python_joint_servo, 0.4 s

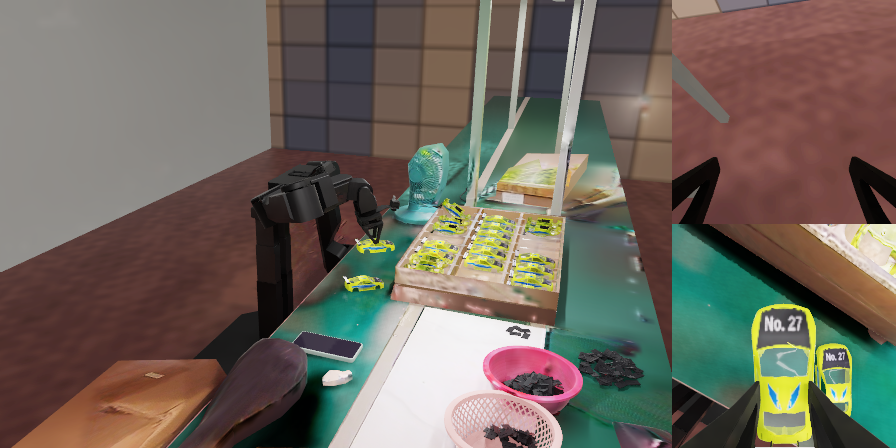R joints -119 48 100 -134 -118 -51 67, 438 -155 129, 22 14 -97, 54 -84 0, 35. L joints 6 -8 -1 86 1 1 -35, 610 263 -228, 84 8 -53, 1 -99 -12, 99. Torso joints 200. Base. Camera 943 -1833 815, -33 88 -34, 94 35 0
right.servo_j([-2.069, 0.832, 1.743, -2.347, -2.058, -0.894, 1.168])
right.gripper.move(0.035)
left.servo_j([0.106, -0.142, -0.018, 1.507, 0.018, 0.018, -0.611])
left.gripper.move(0.099)
torso.move(0.200)
base.move(0.000, 0.000, 0.000)

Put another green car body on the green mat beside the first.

right.servo_j([-1.926, 0.837, 1.769, -2.389, -1.947, -0.911, 1.103])
right.gripper.move(0.000)
